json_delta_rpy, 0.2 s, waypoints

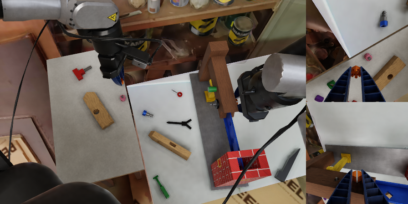R 520 7 130, 14 22 -96, -63 -73 -26, 19. L 365 333 53, -9 -21 -97, -84 -51 19, 20. Camera 152 -21 775, 29 28 -91, 69 -72 0

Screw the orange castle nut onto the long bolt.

{"right": {"position": {"x": 0.0, "y": -0.1, "z": 0.0}, "grip": 0.00}, "left": {"position": {"x": 9.6, "y": -28.6, "z": 8.1}, "rotation": {"roll": -8.7, "pitch": 6.1, "yaw": 10.0}, "grip": 0.00}}
